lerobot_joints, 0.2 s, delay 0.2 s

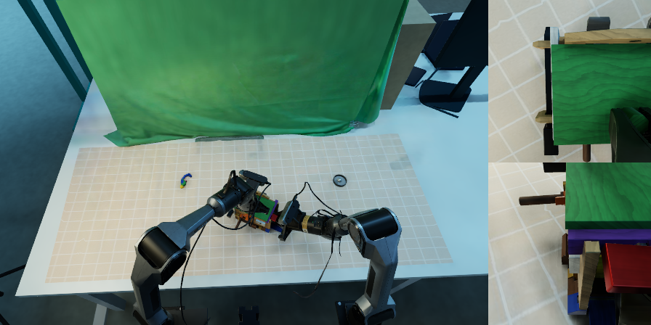R joints 17 114 -35 -55 -51 15, 319 -55 35, 39 78 -49, 89 -45 0, 5. L joints -46 106 -83 6 55 -18, 327 22 109, 24 -12 -96, -45 -89 1, 14. Camera -112 33 1027, 56 0 -83, -2 -100 -2
{"right_j1.pos": 17.2, "right_j2.pos": 113.5, "right_j3.pos": -35.2, "right_j4.pos": -54.8, "right_j5.pos": -50.8, "right_j6.pos": 15.2, "right_grip.pos": 5, "left_j1.pos": -45.7, "left_j2.pos": 106.5, "left_j3.pos": -83.2, "left_j4.pos": 5.9, "left_j5.pos": 55.0, "left_j6.pos": -18.1, "left_grip.pos": 14}

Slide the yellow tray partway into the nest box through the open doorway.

{"right_j1.pos": 16.0, "right_j2.pos": 113.9, "right_j3.pos": -34.2, "right_j4.pos": -54.5, "right_j5.pos": -52.1, "right_j6.pos": 14.0, "right_grip.pos": 0, "left_j1.pos": -45.8, "left_j2.pos": 106.4, "left_j3.pos": -83.3, "left_j4.pos": 5.9, "left_j5.pos": 55.0, "left_j6.pos": -18.1, "left_grip.pos": 0}
